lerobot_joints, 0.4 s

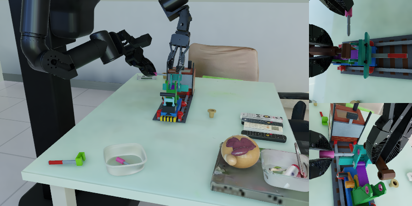R joints -2 -17 60 -120 -74 16 -59, 264 157 181, 47 52 -71, 5 -82 -56, 16. L joints -89 53 -105 -114 -135 -47 41, 374 139 209, -11 -35 -93, 99 2 -13, 20. Camera 648 -1114 556, -26 89 -37, 96 28 0
{"right_j1.pos": -2.3, "right_j2.pos": -16.7, "right_j3.pos": 59.8, "right_j4.pos": -120.2, "right_j5.pos": -74.1, "right_j6.pos": 16.4, "right_j7.pos": -59.4, "right_grip.pos": 15, "left_j1.pos": -88.7, "left_j2.pos": 53.0, "left_j3.pos": -104.9, "left_j4.pos": -114.1, "left_j5.pos": -134.7, "left_j6.pos": -47.1, "left_j7.pos": 41.0, "left_grip.pos": 19}

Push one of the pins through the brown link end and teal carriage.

{"right_j1.pos": -4.4, "right_j2.pos": -16.2, "right_j3.pos": 62.1, "right_j4.pos": -117.7, "right_j5.pos": -75.0, "right_j6.pos": 13.7, "right_j7.pos": -58.8, "right_grip.pos": 0, "left_j1.pos": -88.7, "left_j2.pos": 53.0, "left_j3.pos": -104.9, "left_j4.pos": -114.1, "left_j5.pos": -134.7, "left_j6.pos": -47.1, "left_j7.pos": 41.0, "left_grip.pos": 0}
